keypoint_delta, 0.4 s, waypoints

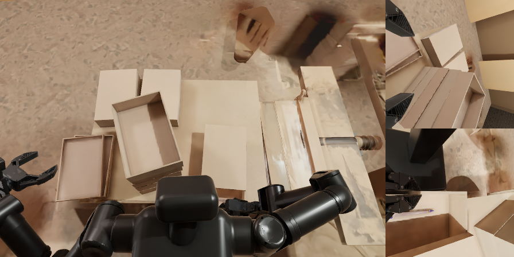R 135 1288 119, -57 82 6, 11 0 99, 6. L -576 914 277, 43 57 70, 86 -2 -51, 103. Camera 1341, -1 91 41, 100 1 0

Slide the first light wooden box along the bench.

R501500488500500506499500495
